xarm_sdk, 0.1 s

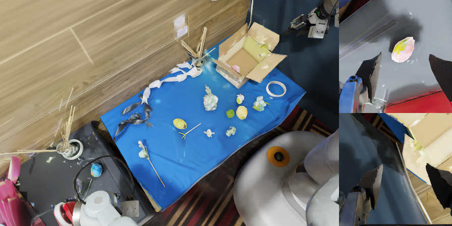R 444 -339 225, 38 -5 -92, 58 79 20, 54. L 349 667 69, 13 12 -98, -83 56 -4, 57. Camera 192 471 897, 38 -22 -90, -61 -79 -6
right.set_servo_cartesian([444.0, -339.3, 225.4, 167.8, 19.1, 139.5])
right.set_gripper_position(494)
left.set_servo_cartesian([349.2, 667.1, 69.0, -177.6, 9.8, -123.7])
left.set_gripper_position(528)

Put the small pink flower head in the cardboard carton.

right.set_servo_cartesian([444.0, -339.3, 225.4, 167.7, 19.2, 139.5])
right.set_gripper_position(493)
left.set_servo_cartesian([348.9, 667.2, 68.9, -177.6, 9.7, -123.8])
left.set_gripper_position(532)
